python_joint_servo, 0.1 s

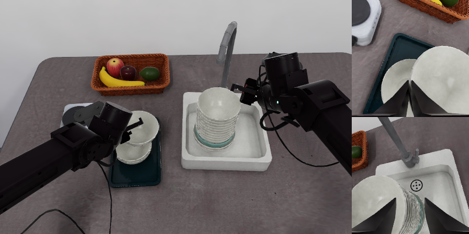R joints 18 76 76 -43 7 30, 366 -208 262, 72 11 -69, -14 -94 -30, 32. L joints -36 77 59 -32 -26 -50, 331 157 166, 70 2 -71, 29 -92 26, 3. Camera -116 4 781, 63 -2 -78, -3 -100 -1
right.servo_j([0.314, 1.324, 1.327, -0.750, 0.115, 0.525])
right.gripper.move(0.032)
left.servo_j([-0.632, 1.350, 1.026, -0.565, -0.456, -0.870])
left.gripper.move(0.003)

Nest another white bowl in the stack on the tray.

right.servo_j([0.377, 1.367, 1.358, -0.739, 0.179, 0.588])
left.servo_j([-0.567, 1.288, 0.861, -0.403, -0.449, -0.857])
left.gripper.move(0.000)
